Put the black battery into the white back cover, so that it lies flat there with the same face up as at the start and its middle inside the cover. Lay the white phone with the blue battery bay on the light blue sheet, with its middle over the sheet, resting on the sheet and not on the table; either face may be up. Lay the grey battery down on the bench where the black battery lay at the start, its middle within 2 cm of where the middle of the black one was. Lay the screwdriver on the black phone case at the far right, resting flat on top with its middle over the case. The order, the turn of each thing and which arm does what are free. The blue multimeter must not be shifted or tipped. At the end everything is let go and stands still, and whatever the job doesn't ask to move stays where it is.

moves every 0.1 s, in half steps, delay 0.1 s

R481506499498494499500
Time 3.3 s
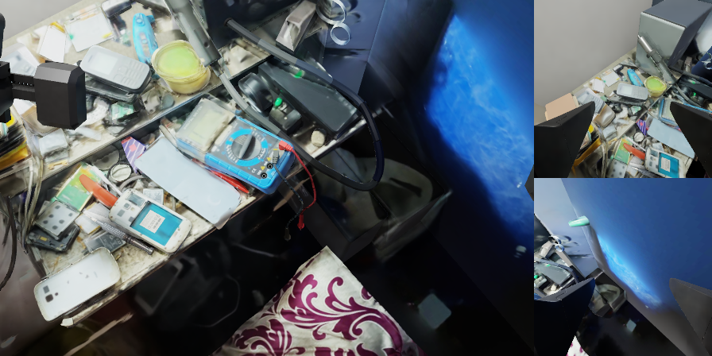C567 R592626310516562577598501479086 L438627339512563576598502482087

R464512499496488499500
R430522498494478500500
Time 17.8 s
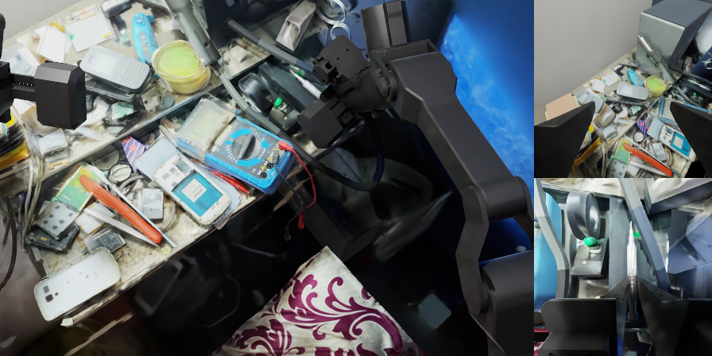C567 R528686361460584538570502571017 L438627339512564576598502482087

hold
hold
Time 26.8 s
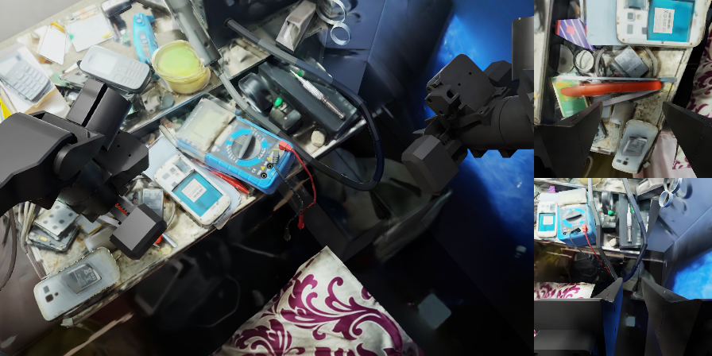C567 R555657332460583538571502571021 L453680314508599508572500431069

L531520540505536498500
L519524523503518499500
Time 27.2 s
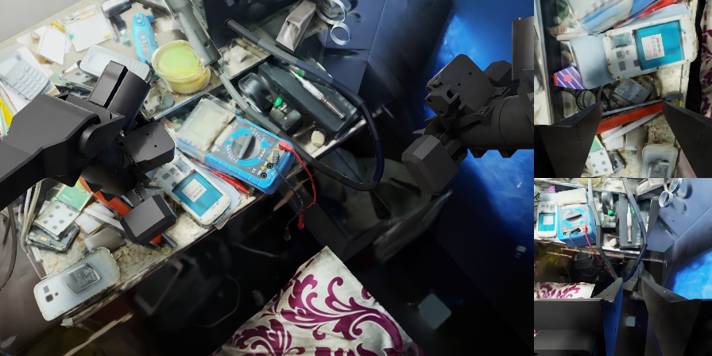C567 R555657332460583538571502571021 L458683320512599509556501417069

L500506500
hold
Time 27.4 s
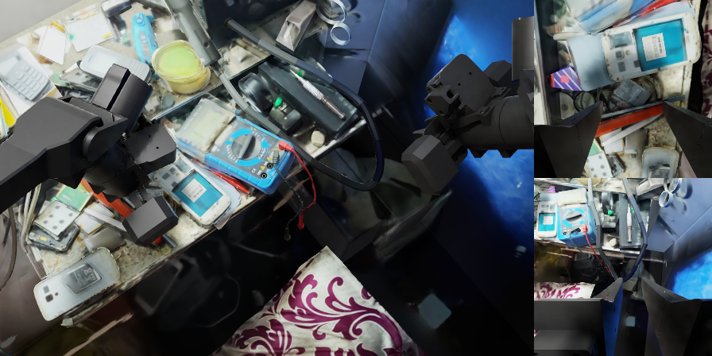C567 R555657332460583538571502571021 L458684320512599509557501418069

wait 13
L502512501
L502524501
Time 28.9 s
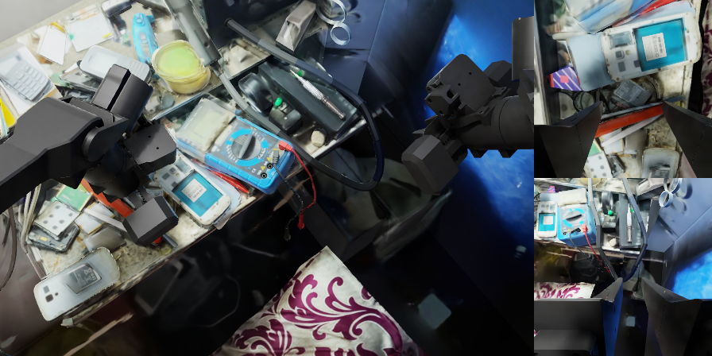C567 R555657332460583538571502571021 L458685320512599509557501418069

L504532501
L504534501501498498500
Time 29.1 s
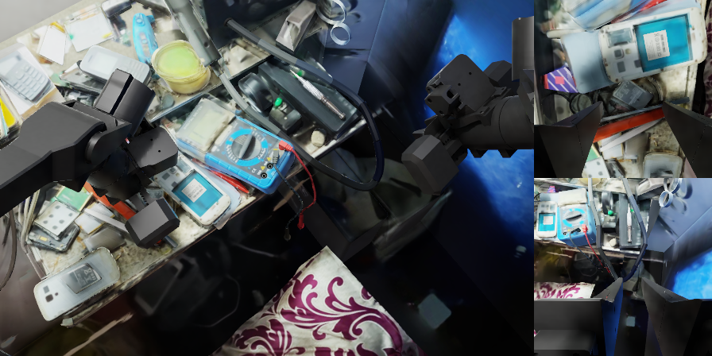C567 R555657332460583538571502571021 L458688320512599509557500418069

L503528503
L505522504
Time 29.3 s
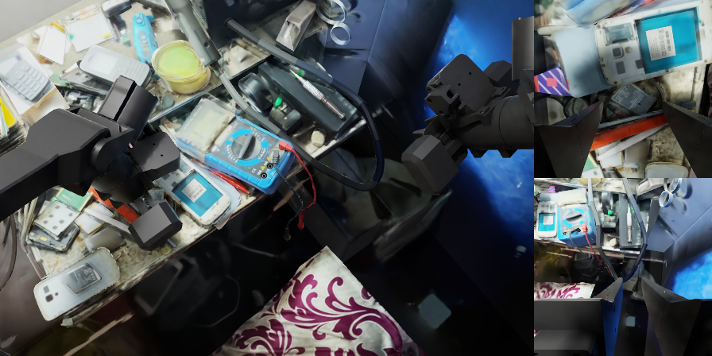C567 R555657332460583538571502571021 L459691321512599509557501418069

L504516501
L502512501
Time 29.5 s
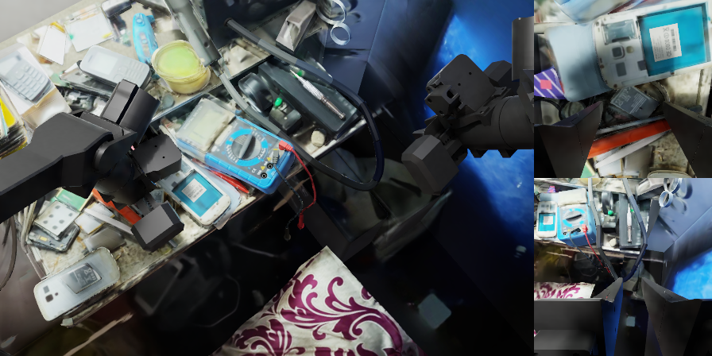C567 R555657332460583538571502571021 L459693321512599509557501418069

L502506501500500500492
L501504498500500500492
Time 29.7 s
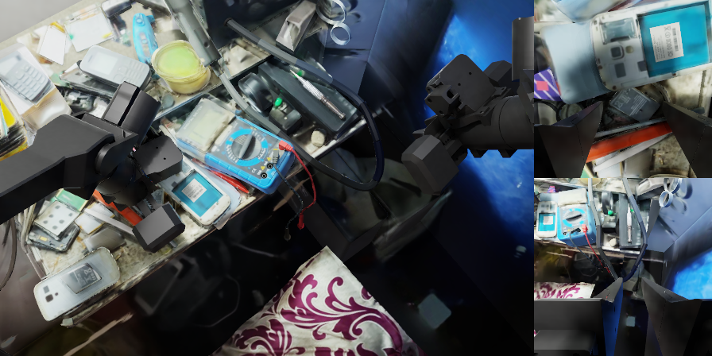C567 R555657332460583538571502571021 L459694321512599509557500418067

hold
hold
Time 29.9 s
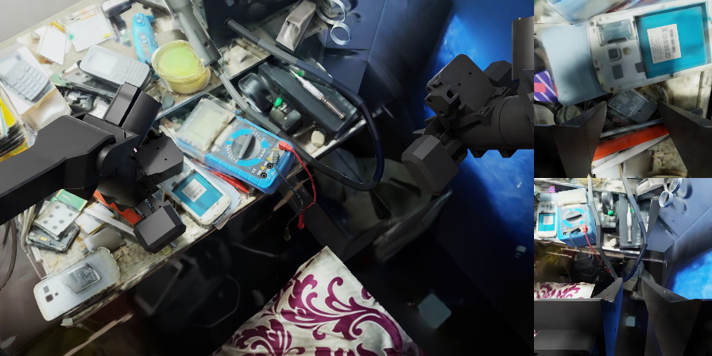C567 R555657332460583538571502571021 L460694321513599509557500418060

hold
hold
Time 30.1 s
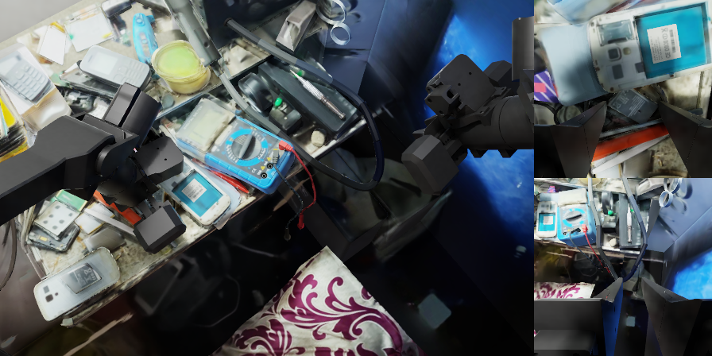C567 R555657332460583538571502571021 L460694321513599509557500418060

L498502499499500502491
L498502499499500502491
L500502500500500500493
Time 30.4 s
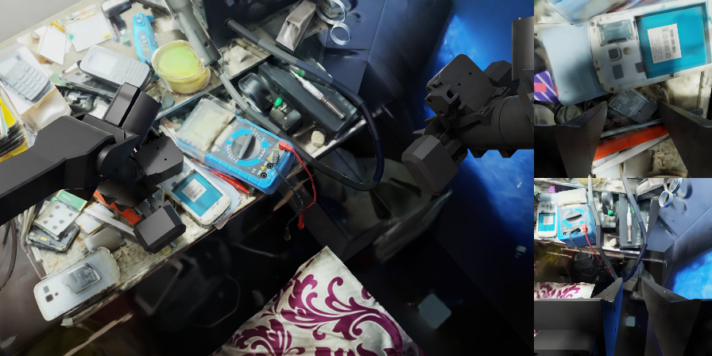C567 R555657332460583538571502571021 L460694321513599509557500418057

L497502501500500500495
L498502499499500502495
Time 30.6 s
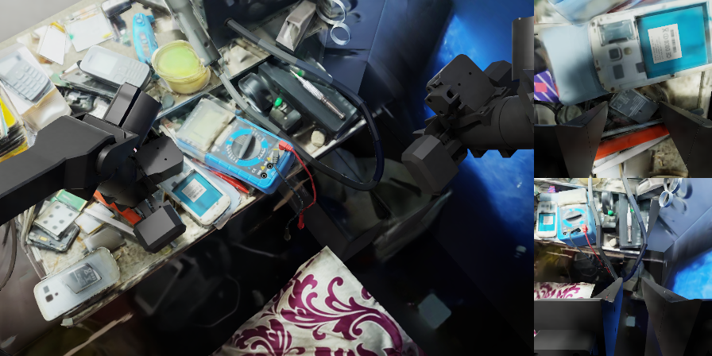C567 R555657332460583538571502571021 L460694321513599509557500418057

L499502497497500501495
L500502500498500499505
hold
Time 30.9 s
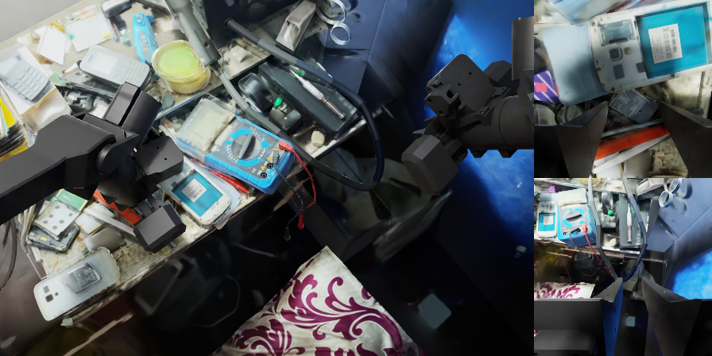C567 R555657332460583538571502571021 L460694321513599509557500418057

hold
hold
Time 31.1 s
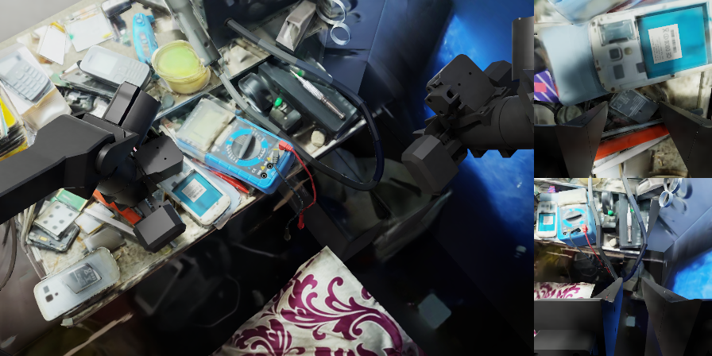C567 R555657332460583538571502571021 L460694321513599509557500418057

hold
L499502502500482500500
L499500502500464500500
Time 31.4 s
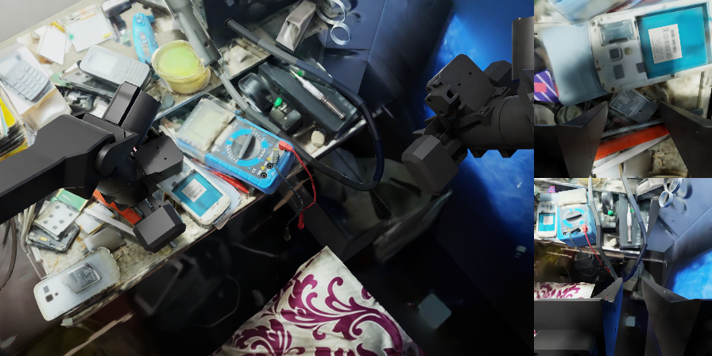C567 R555657332460583538571502571021 L460694321513599509558500419057

L499500502498454499500
L499500502498452499500
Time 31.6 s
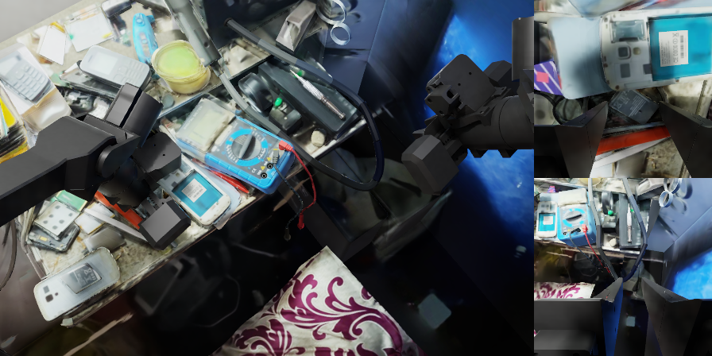C567 R555657332460583538571502571021 L460694321511599511572500431057

L499500504501452498500
L499498504501452498500
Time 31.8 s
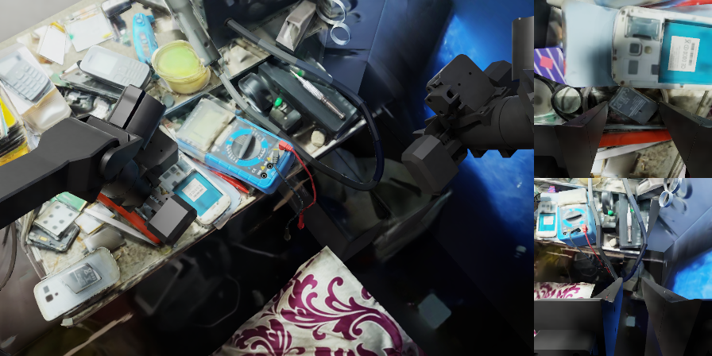C567 R555657332460583538571502571021 L460694321510599512580500440057

L498482499499460497500
L499464497500466500500
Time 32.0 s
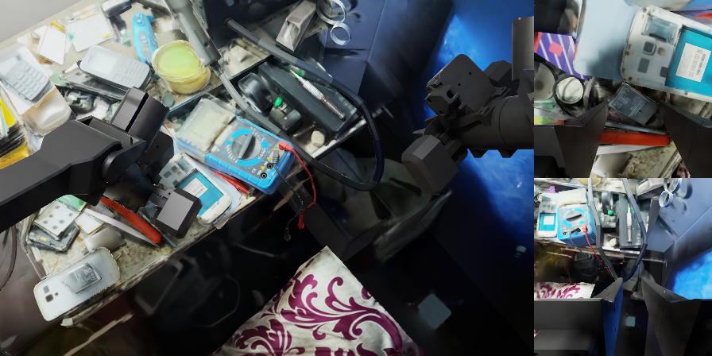C567 R555657332460583538571502571021 L459693321507599514589500454057

L494446493503478497500
L491438490506490496500
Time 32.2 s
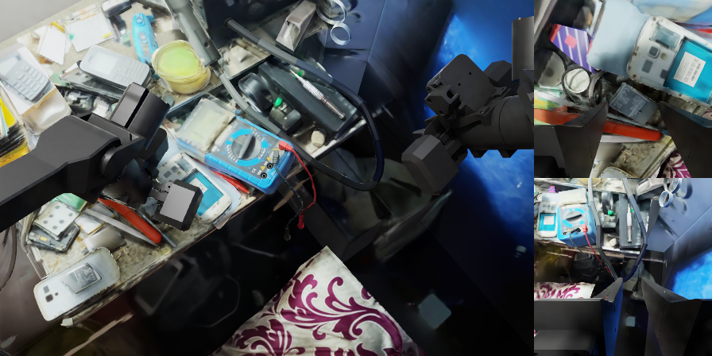C567 R555657332460583538571502571021 L459689321506599515593500463057

L471460469517480485500
L455486450527466476500
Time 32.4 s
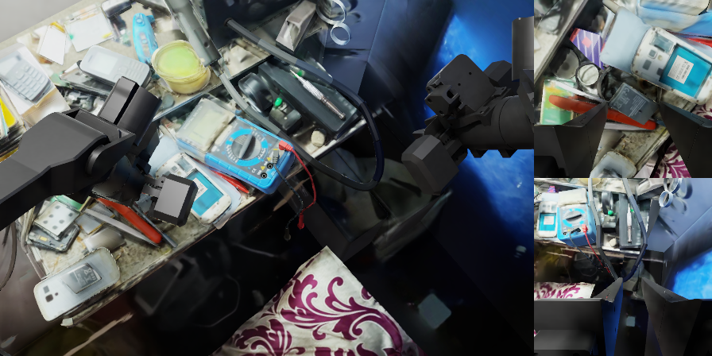C567 R555657332460583538571502571021 L457682319509597521595498468057

L444508439529460470500
L447506443530462473500
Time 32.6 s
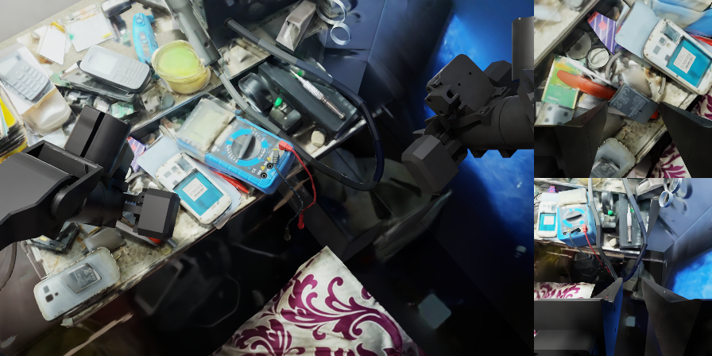C567 R555657332460583538571502571021 L453683314513595530598493480057

L464522460520474482500
L483534478511484489500
